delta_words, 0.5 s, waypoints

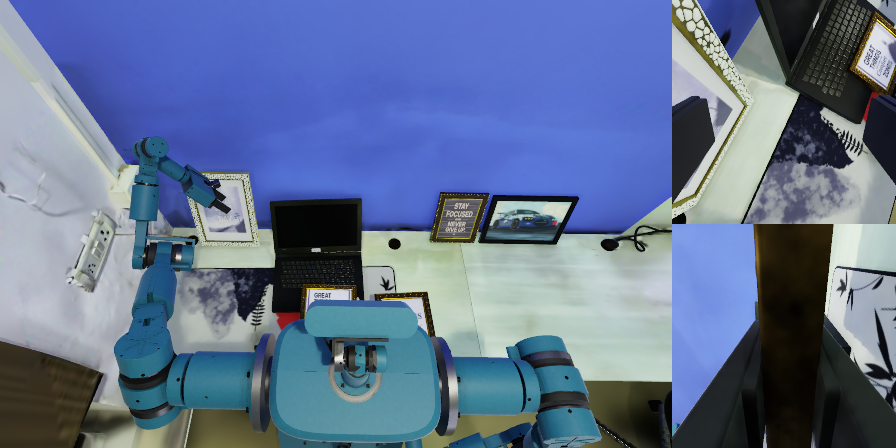R 221 1202 241, -3 0 100, 2 100 0, 14. L -376 1005 705, 55 83 -3, 43 -31 -85, 71. Camera 1328, 0 85 53, 100 -1 0

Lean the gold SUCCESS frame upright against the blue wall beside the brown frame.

R left 78 up 66 away 107 ccw 14 tipright 1 close 14 L right 50 down 25 near 37 tipnear 23 ccw 12 tipright 22 open 1
